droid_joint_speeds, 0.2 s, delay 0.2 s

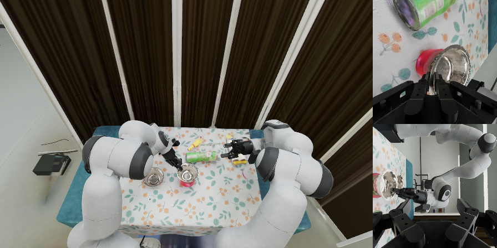R joints -27 30 6 -109 59 69 81, 489 -200 272, -25 97 0, 0 0 100, 85. L joints -15 23 4 -124 -47 124 6, 471 37 86, -28 -54 -79, -36 -71 61, 9. Camera -123 -19 1113, 69 3 -73, 7 -100 3

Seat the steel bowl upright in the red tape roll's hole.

[0.00, 0.00, 0.00, 0.00, 0.00, 0.00, 0.00, 0.00, 0.00, -0.02, 0.00, -0.01, 0.02, -0.02, 0.00, 0.62]
